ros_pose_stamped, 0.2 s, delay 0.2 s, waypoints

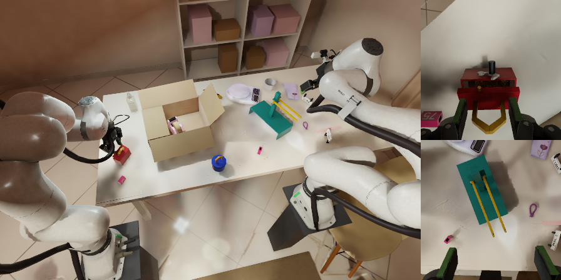R 346 -529 392, 45 1 -89, 3 -100 0, 85. L 449 411 101, 0 0 -100, 81 -59 0, 48. Camera -306 84 1084, 57 -13 -81, -23 -97 0
right_pose: {position: {x: 0.3464, y: -0.5288, z: 0.3918}, orientation: {x: -0.973, y: -0.012, z: -0.230, w: 0.005}}
right_gripper: {position: 0.0851}
left_pose: {position: {x: 0.4495, y: 0.4109, z: 0.1006}, orientation: {x: -0.890, y: -0.455, z: 0.000, w: 0.003}}
left_gripper: {position: 0.0482}

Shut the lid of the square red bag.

right_gripper: {position: 0.0852}
left_pose: {position: {x: 0.4512, y: 0.4124, z: 0.0849}, orientation: {x: -0.891, y: -0.454, z: -0.001, w: 0.003}}
